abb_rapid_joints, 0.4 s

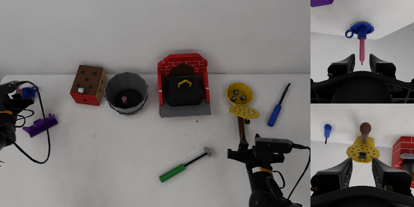R joints 16 94 -20 34 -44 -20, 352 -286 107, 86 -16 -49, 11 99 -12, 34. L joints 20 119 -62 -3 -23 0, 503 472 102, 81 32 -49, -36 93 0, 32. Camera 143 -3 776, 44 0 -90, 0 -100 0
T_ROB_R: MoveAbsJ [16.3,93.8,-19.5,33.8,-44.3,-19.8], vmax, fine, tool0;
T_ROB_R: g_MoveTo 33.6;
T_ROB_L: MoveAbsJ [20.5,119.5,-61.5,-2.9,-23.2,-0.3], vmax, fine, tool0;
T_ROB_L: g_MoveTo 31.9;

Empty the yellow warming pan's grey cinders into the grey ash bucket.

T_ROB_R: MoveAbsJ [22.8,99.1,-30.6,66.9,-37.9,-54.7], vmax, fine, tool0;
T_ROB_R: g_MoveTo 33.7;
T_ROB_L: g_MoveTo 31.6;
